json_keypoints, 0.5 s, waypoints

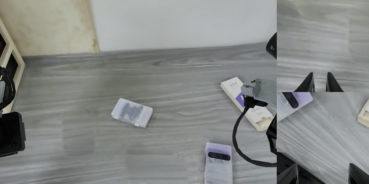R 150 -242 119, -1 -1 -100, 73 -68 0, 60. L 179 280 122, 41 6 -91, 17 -99 1, 17. Camera -59 37 551, 62 -2 -79, -6 -100 -2
{"right": {"points": [150.5, -241.2, 238.9, 120.6, -215.4, 118.8, 179.1, -269.5, 119.0]}, "left": {"points": [129.6, 272.5, 230.9, 181.9, 261.8, 121.9, 175.6, 298.2, 121.6]}}

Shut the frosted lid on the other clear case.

{"right": {"points": [150.3, -252.4, 239.0, 120.8, -225.9, 118.9, 177.8, -281.6, 119.1]}, "left": {"points": [129.6, 272.2, 231.0, 182.0, 261.1, 121.9, 175.6, 298.6, 121.7]}}
